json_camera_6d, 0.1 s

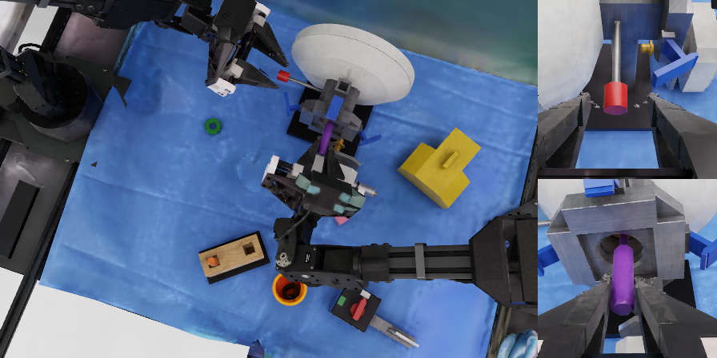R 87 -53 771, 27 -85 46, 93 34 10, 13. L 13 -176 795, 81 42 42, -38 91 -18, 38. Camera 911, 0 -20 -98
{"right": {"position": [0.087, -0.053, 0.771], "rotation": [0.240, -0.401, -0.884, 0.934, 0.345, 0.098], "gripper": 0.013}, "left": {"position": [0.013, -0.176, 0.795], "rotation": [0.455, 0.014, -0.890, -0.380, 0.907, -0.180], "gripper": 0.038}}

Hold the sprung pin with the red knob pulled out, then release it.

{"right": {"position": [0.087, -0.053, 0.772], "rotation": [0.241, -0.401, -0.884, 0.934, 0.345, 0.098], "gripper": 0.000}, "left": {"position": [0.003, -0.181, 0.794], "rotation": [0.462, 0.012, -0.887, -0.375, 0.909, -0.184], "gripper": 0.038}}
